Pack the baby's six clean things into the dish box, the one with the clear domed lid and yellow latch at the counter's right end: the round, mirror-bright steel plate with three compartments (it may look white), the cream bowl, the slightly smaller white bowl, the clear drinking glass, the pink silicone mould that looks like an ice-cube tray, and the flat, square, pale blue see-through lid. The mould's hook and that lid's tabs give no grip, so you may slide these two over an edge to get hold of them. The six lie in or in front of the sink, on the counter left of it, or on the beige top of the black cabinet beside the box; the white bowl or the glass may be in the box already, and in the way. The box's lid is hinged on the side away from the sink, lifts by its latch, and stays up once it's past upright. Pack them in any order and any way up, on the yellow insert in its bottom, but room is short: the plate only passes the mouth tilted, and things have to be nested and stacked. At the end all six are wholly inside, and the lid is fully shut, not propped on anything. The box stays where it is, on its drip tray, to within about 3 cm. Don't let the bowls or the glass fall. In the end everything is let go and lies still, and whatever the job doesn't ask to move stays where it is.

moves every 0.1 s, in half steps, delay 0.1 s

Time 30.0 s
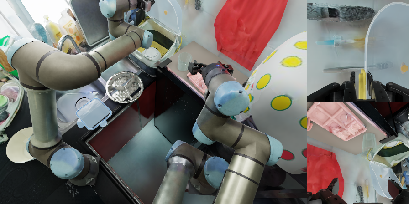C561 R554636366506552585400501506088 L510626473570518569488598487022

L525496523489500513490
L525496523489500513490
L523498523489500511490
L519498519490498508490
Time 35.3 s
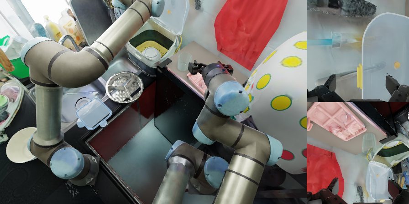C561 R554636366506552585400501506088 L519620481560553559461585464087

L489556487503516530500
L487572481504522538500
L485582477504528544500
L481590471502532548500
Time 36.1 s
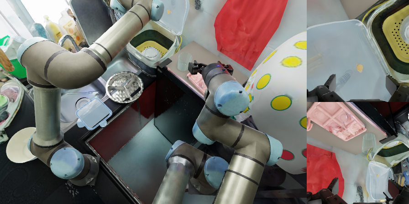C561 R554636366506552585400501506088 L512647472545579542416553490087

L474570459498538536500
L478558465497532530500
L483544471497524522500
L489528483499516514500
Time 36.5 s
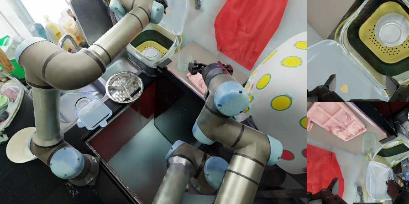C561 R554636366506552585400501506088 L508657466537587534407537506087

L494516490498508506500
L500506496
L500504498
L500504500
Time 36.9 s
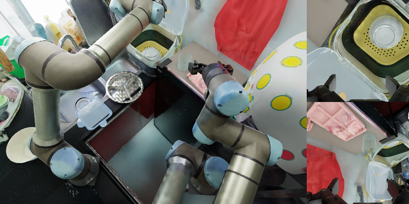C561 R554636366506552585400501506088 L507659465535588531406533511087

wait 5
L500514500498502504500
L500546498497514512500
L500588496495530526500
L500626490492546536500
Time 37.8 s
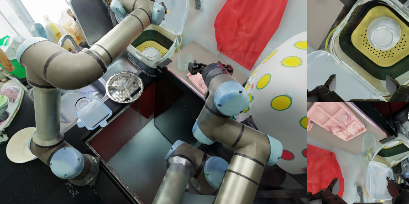C561 R554636366506552585400501506088 L506664465532590528406529515087

L495648484486554545500
L489656479482560545500
L487648473480562541500
L485632471480560535500
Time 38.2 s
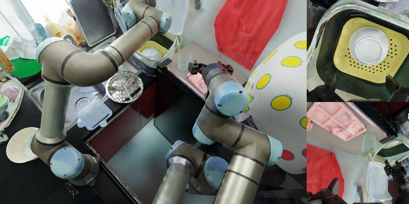C561 R554636366506552585400501506088 L505690462514598512411507545087

L487604475483548527500
L489566483489532517500
L496528492494514506500
L500508498
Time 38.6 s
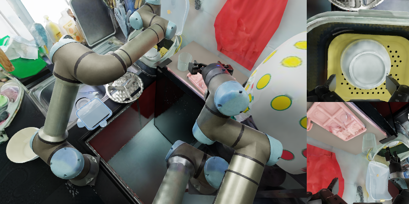C561 R554636366506552585400501506088 L502707457500600500426500568087

hold
hold
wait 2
L492506496
L482514493
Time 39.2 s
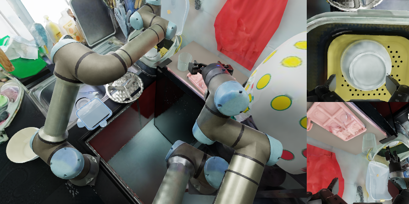C561 R554636366506552585400501506088 L502708457500600500427500568087

L474520491
L474514493
L476512493
L478512493
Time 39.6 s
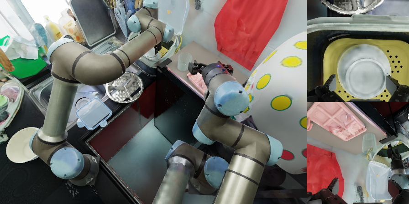C561 R554636366506552585400501506088 L498711456500600499427500568087

L482510493
L484510495
L488504495
L488506497
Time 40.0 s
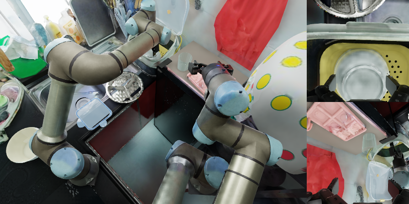C561 R554636366506552585400501506088 L495714455500600499427500568087

L490504496
L490508496
L492504496
L494506498
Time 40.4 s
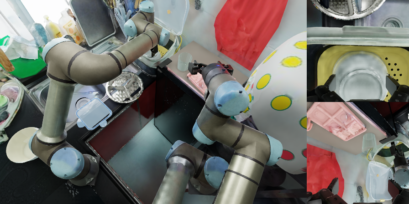C561 R554636366506552585400501506088 L494716454500600499427500568087

L496506500
L498506500
L498508498
L498510498
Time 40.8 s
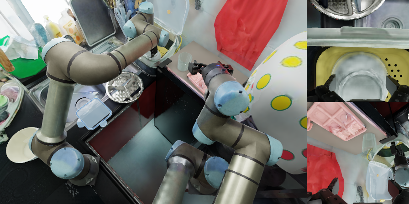C561 R554636366506552585400501506088 L493717454500600500427500568087

L498510498
L498508500
L498508500
L498508500
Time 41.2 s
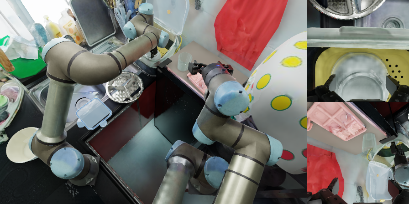C561 R554636366506552585400501506088 L493718454500600500427500568087

L498508498
L498508498
L498508498
L498506500
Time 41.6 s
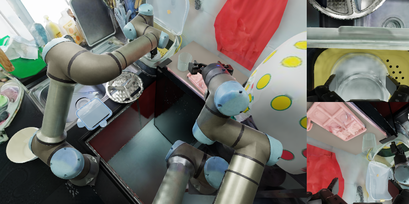C561 R554636366506552585400501506088 L493719454500600500427500568087

L498506500
L498508500
L498508498
L498508498
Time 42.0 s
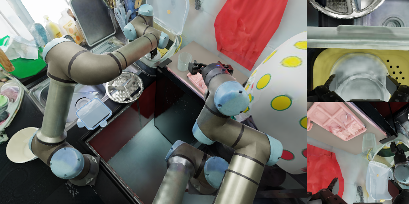C561 R554636366506552585400501506088 L493720454500600500427500568087

L498504498
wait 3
L502500504
L504500506
L506500510
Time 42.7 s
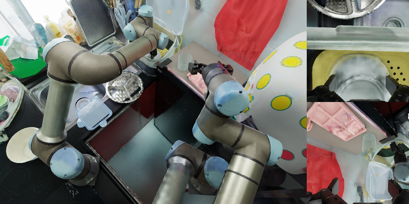C561 R554636366506552585400501506088 L493721454500600500427500568087

L506500508
L506500508
L506500506
L506500504
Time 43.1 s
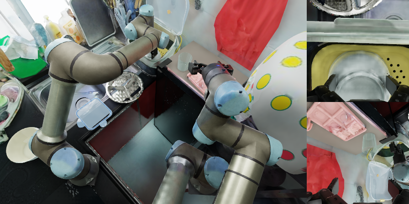C561 R554636366506552585400501506088 L494721456500600500427500568087

L506500504
L506500504
L506500506
L504500504
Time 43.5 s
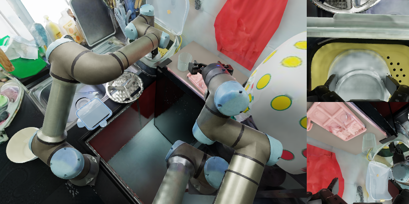C561 R554636366506552585400501506088 L494721457500600500427500568087

L504498502
L504498502
L506498504
L506500506
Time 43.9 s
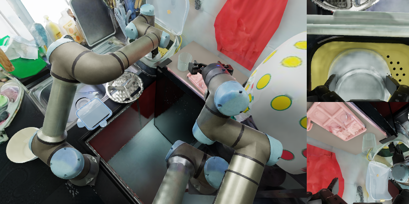C561 R554636366506552585400501506088 L495721457500600500427500568087

L506500504
L506500504
L506500504
L506500504
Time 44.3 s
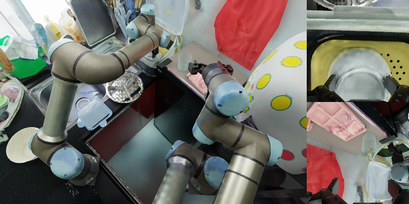C561 R554636366506552585400501506088 L495721458500600500427501568087

hold
L502500500500500500460
L502500498500500500460
L502500498500500500460
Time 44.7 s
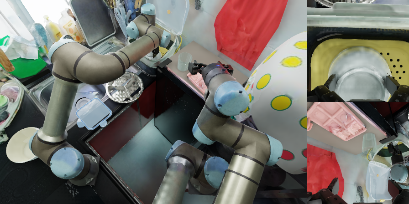C561 R554636366506552585400501506088 L496721458500600500427501568087

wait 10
L502492500
L504484500
L504478502
L506474502
L504480502
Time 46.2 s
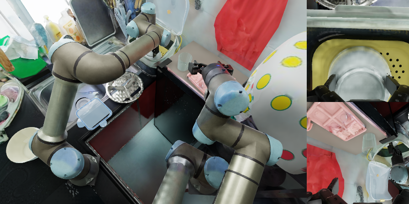C561 R554636366506552585400501506088 L496720458500600499427501568087

L504486502
L502490502
L502490502
L502494500
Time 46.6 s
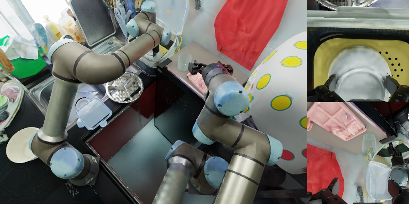C561 R554636366506552585400501506088 L496718458500600499427501568087

L502494500
L502494500
L502494500
hold
hold
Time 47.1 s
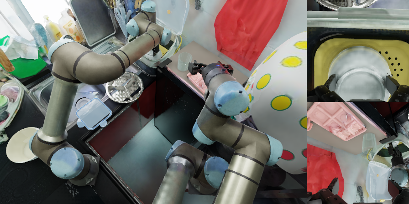C561 R554636366506552585400501506088 L496718458500600499427501568087

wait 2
R490500500502498502500
R460502500504494508500
R418506496509486520500
R373508484511480529500
R342510470514472537500
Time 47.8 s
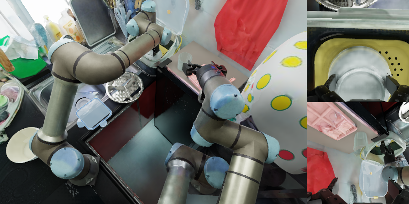C561 R545636365498549587400493501088 L496717458500600499427501568087

R319510445512468543500
R314514423508464550500
R313512397503462554500
R328512380499460552500
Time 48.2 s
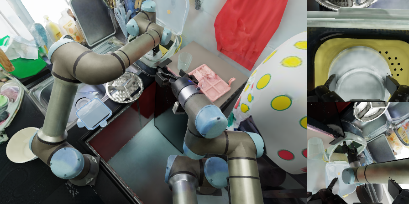C561 R513638354467538587408467480088 L496717458500600499427501568087

R352512371494462548500
R384512378492466540500
R417510396491472530500
R451506432493482518500
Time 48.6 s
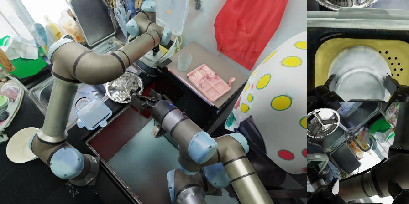C561 R486640330437526573430440461088 L496717458500600499427501568087

R478502469496492508500
R494500492
hold
hold
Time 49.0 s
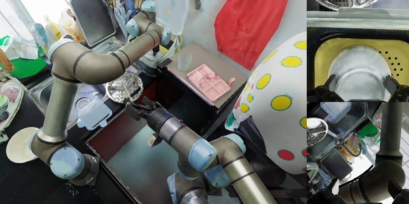C561 R483640326434525571434437460088 L496717458500600499427501568087

hold
R500500502498500502500
R496496506496502508500
R491492510493506518500
R483488515491508526500
